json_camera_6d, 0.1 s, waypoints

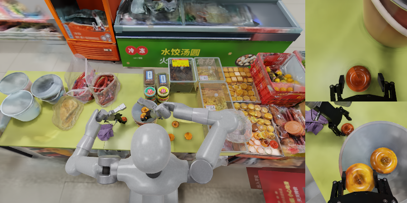R -60 109 1180, -50 19 85, 53 -71 47, 51. L -253 145 1358, 45 16 88, 57 70 -42, 69. Camera 1284, -1 -52 -85
{"right": {"position": [-0.060, 0.109, 1.180], "rotation": [-0.686, -0.682, -0.252, 0.529, -0.706, 0.471], "gripper": 0.051}, "left": {"position": [-0.253, 0.145, 1.358], "rotation": [0.686, -0.693, -0.220, 0.574, 0.702, -0.422], "gripper": 0.069}}

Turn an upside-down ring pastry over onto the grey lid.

{"right": {"position": [-0.061, 0.110, 1.180], "rotation": [-0.688, -0.680, -0.253, 0.529, -0.709, 0.467], "gripper": 0.011}, "left": {"position": [-0.251, 0.145, 1.359], "rotation": [0.690, -0.691, -0.214, 0.572, 0.702, -0.423], "gripper": 0.070}}
